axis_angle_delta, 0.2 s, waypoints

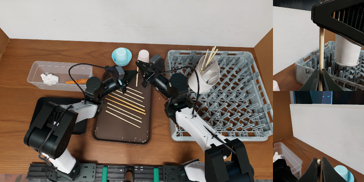R 395 -22 310, 67 74 6, 74 -67 0, 5. L 391 -10 246, 49 -86 13, -87 -49 1, 4. Camera 8 -4 869, 43 -2 -90, 2 -100 3

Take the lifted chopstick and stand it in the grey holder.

right gripper: 0.0
left position: 0.0 0.0 0.0; gripper: 2.0
